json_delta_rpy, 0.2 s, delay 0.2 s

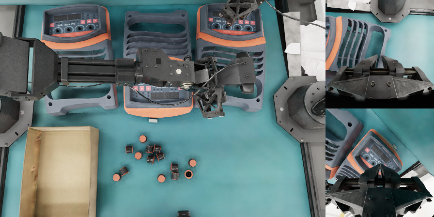R 259 -239 102, 7 4 -100, 65 -76 1, 0. L 35 -183 80, 3 -57 -82, -100 -7 0, 10. Camera -128 -12 675, 20 -2 -98, -2 -100 1

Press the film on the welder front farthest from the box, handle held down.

{"right": {"position": {"x": 0.8, "y": 0.1, "z": 0.1}}, "left": {"position": {"x": -0.8, "y": 0.1, "z": -3.2}, "grip": 0.17}}
